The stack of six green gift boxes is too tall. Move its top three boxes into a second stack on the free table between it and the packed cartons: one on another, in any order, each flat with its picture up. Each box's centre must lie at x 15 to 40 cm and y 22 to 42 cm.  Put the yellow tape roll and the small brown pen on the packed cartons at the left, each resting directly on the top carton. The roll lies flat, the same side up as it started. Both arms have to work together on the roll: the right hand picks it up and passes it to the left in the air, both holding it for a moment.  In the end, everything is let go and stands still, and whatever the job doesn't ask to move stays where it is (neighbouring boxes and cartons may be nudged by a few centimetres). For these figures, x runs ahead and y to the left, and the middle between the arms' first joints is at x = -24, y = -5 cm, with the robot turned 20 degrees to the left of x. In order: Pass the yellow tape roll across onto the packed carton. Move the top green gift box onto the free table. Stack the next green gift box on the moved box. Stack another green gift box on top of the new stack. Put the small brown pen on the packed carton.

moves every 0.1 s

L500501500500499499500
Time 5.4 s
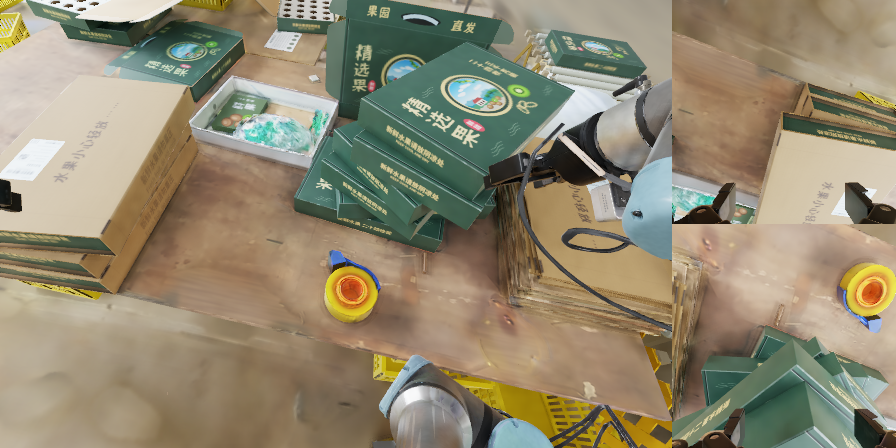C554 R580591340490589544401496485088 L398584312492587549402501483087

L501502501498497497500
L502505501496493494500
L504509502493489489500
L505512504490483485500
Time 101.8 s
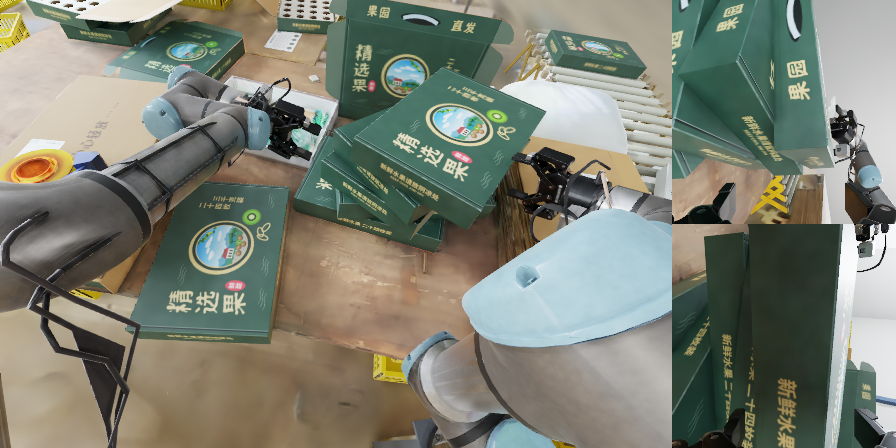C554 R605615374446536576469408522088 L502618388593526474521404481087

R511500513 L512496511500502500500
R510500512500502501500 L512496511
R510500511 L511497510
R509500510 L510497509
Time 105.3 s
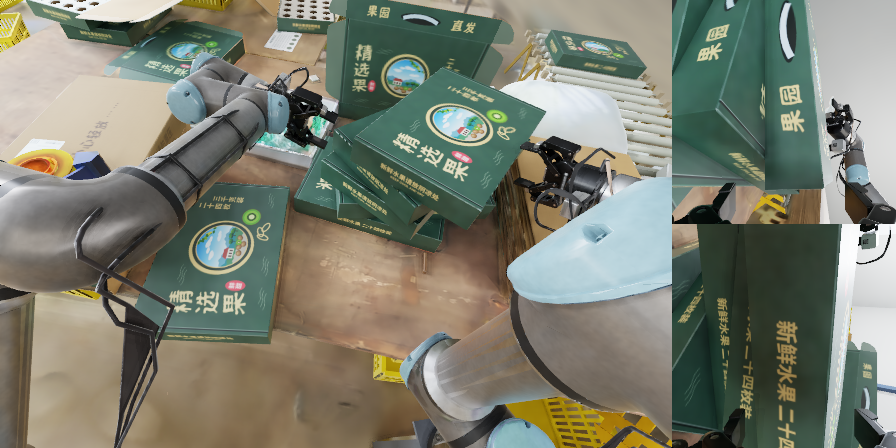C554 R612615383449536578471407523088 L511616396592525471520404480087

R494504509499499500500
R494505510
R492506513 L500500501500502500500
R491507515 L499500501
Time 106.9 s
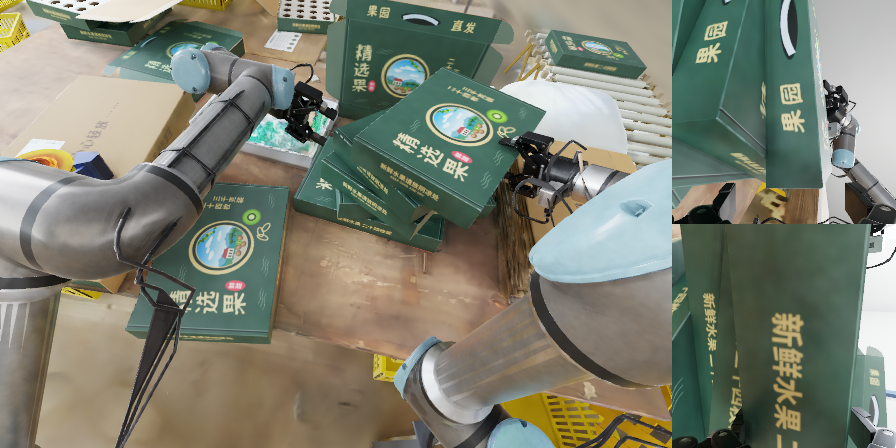C554 R606619392447536577471407524080 L510616398589527463521404481087

R498487503497500496460
R497483503496500494460
R493484502496500494460
R490487501497500495490
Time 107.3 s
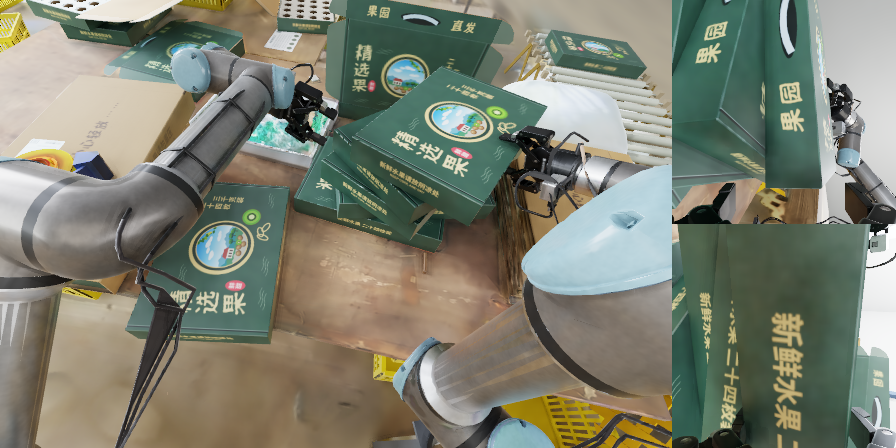C554 R605616393449540576468409527080 L510616398589527463521404481087

R487491500498500497490
R486493499
R487494499
R487495499
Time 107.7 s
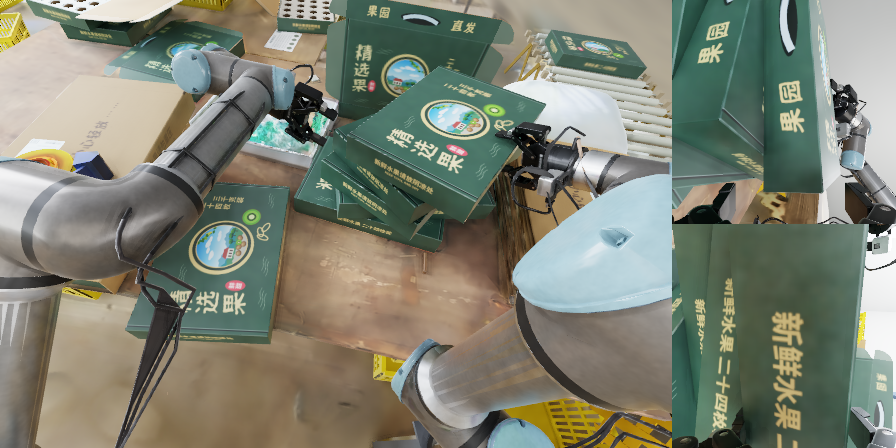C554 R603615393449542575467410528080 L510616398589527463521404481087

R488495499500500498490
R489495499
R490496499
R490496499
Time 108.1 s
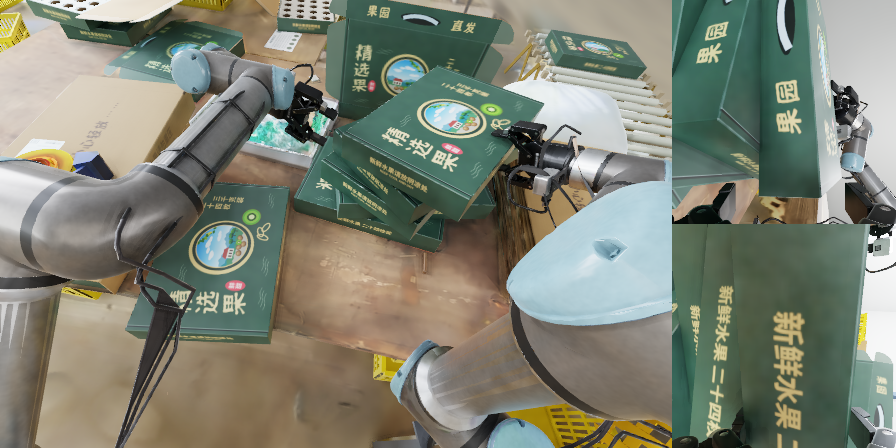C554 R600615392450543575466411529080 L510616398589527463521404481087

R491496499
R492497499
R493497499
R493497499
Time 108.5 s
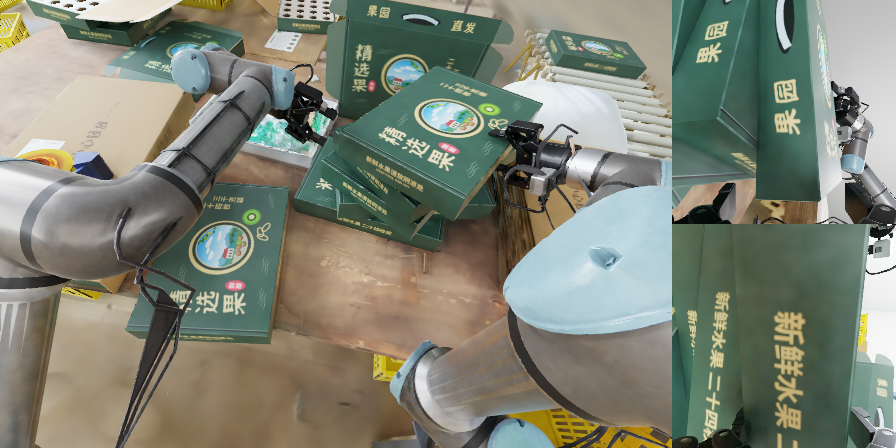C554 R598614392450544575466411529080 L510616398589527463521404481087

R494497499
R494496500
R494496500
R495496500
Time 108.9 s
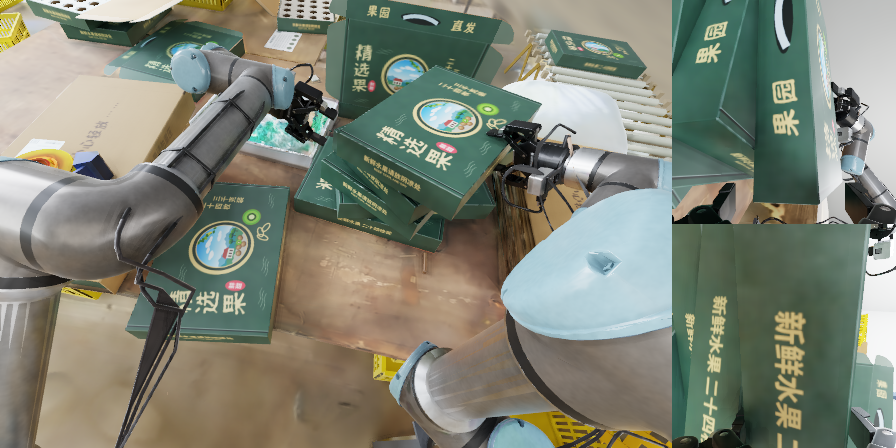C554 R597614392450544575465411529080 L510616398589527463521404481087

R495496500
R495497500
R495497500
R495497499
